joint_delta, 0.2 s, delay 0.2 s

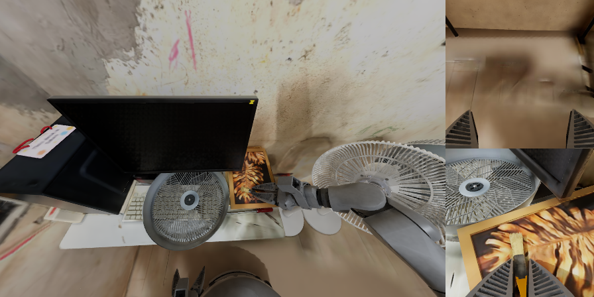R joints -1 -29 -43 -61 12 -30 56, 699 -78 98, 33 61 -72, 88 -47 0, 16. L joints 68 1 0 -103 1 55 -1, 422 238 -181, 49 1 -87, -2 -100 -2, 119. Base. Camera 541 100 665, 58 -8 -81, -8 -100 3

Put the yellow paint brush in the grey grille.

R502488503467500468507494 L500500500500500500500501 B500500500
